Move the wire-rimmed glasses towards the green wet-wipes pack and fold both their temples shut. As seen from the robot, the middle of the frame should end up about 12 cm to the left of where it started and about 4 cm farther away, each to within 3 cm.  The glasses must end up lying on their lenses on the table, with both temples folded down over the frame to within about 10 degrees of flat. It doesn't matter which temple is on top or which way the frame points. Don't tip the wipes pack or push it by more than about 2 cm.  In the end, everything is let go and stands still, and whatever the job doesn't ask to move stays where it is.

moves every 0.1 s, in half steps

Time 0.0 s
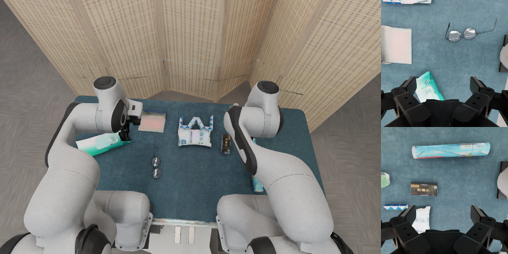C562 R563715351499600497495497400085e560626236 L437714356500600500499500400085e435627238

L510528500498506492490
L518558501495514484490
L526578501493518476491
L534600500491520470489
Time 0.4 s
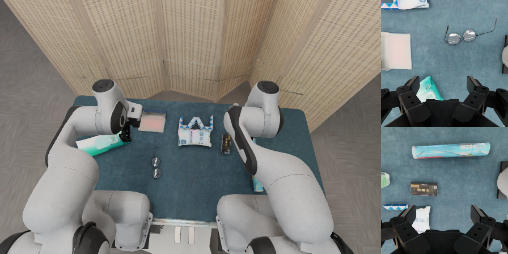C562 R563715351499600497495497400085e560626236 L438719356505600499493500400074e433627240

L536608502489522470489
L536604502489520472491
L536604502489522472489
L538604504489522470490
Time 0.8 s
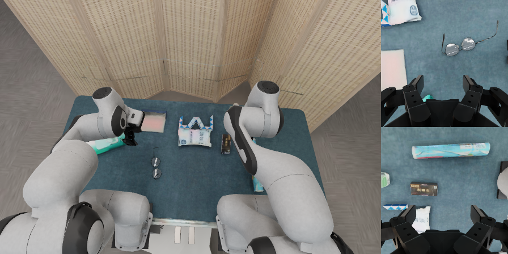C562 R563715351499600497495497400085e560626236 L442732356519598494482498402058e430623250

L536600504491520472491
L534602502491520472489
L534606502489522472489
L532600503489520474491
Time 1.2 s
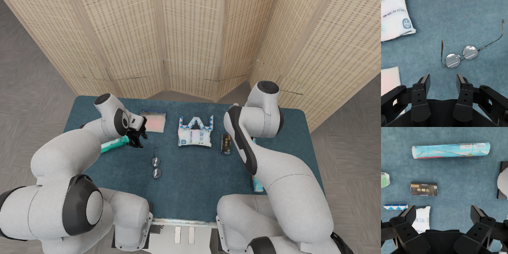C562 R563715351499600497495497400085e560626236 L447745356532594488471498404043e428620263

L534596500491516480500
L532586503493512486500
L532574503496508490500
L524554503496506494500
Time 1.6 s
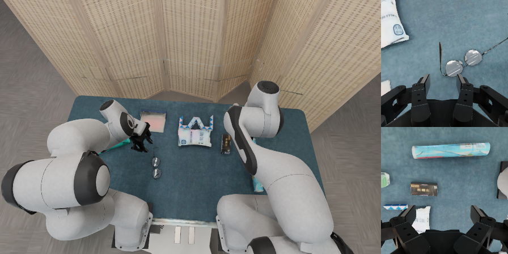C562 R563715351499600497495497400085e560626236 L452757354538591484465498406043e430620277

L522544503
L518536503
L518532503
L518530501
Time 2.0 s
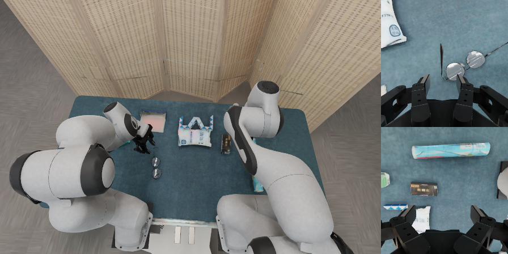C562 R563715351499600497495497400085e560626236 L454761354538591483464497407043e432620282

L516530499
L516530497
L516532497
L516532495
